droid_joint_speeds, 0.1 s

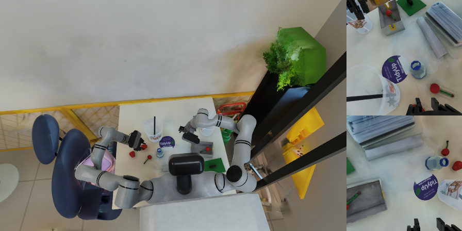R joints 73 78 -127 -94 -101 -79 95, 373 -48 195, 22 24 -95, 36 88 31, 39. L joints -26 -73 96 87 91 88 -86, 328 227 147, 8 -45 -89, -89 37 -27, 26. Camera -148 41 1277, 52 -3 -85, -9 -100 -2

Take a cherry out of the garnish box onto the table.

[-0.67, -0.30, -0.07, -0.59, -0.19, 0.00, 0.81, 0.38, 0.18, -0.18, -0.18, 0.36, -0.20, -0.19, -0.89, 0.60]
